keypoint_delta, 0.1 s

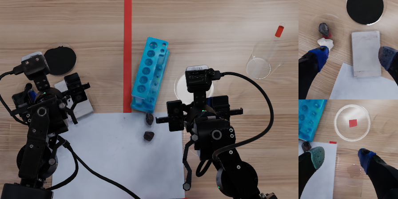R 91 789 239, -6 83 55, 99 -1 12, 49. L -216 817 280, -21 81 54, 93 0 37, 71. Camera 899, 0 95 30, 100 0 0

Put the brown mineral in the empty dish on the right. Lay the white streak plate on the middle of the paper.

R482509490490500493498500503 L512504498506499504494500497
